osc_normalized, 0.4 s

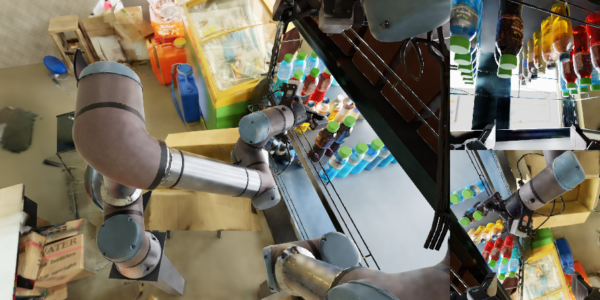R 334 -126 654, 50 -3 -86, 1 100 -2, 87. L 425 -262 355, 62 -74 -28, 77 64 3, 88. Camera -173 18 932, 57 1 -82, 6 -100 3

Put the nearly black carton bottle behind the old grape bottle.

[0.000, 0.000, 0.000, 0.000, 0.000, 0.000, -1.00, 0.000, 0.001, 0.003, 0.000, 0.000, 0.000, -1.00]
